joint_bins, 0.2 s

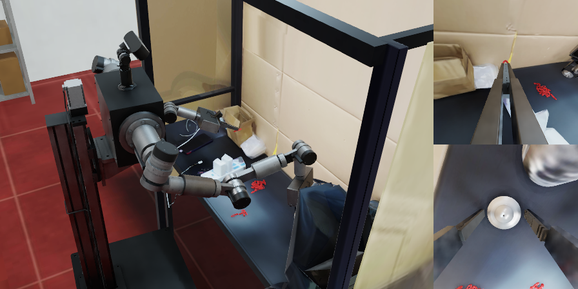R joints 154 -93 -79 -42 -17 100 46, 558 -335 24, 9 -11 -99, -79 -62 0, 64. L joints -65 -124 141 -126 48 56 -6, 470 117 175, 88 -25 -39, -21 -97 14, 0. Camera -256 -1455 1272, 31 76 -56, 93 -38 0

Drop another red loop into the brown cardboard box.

128 128 128 128 128 128 128 175 110 130 115 134 149 133 101 0
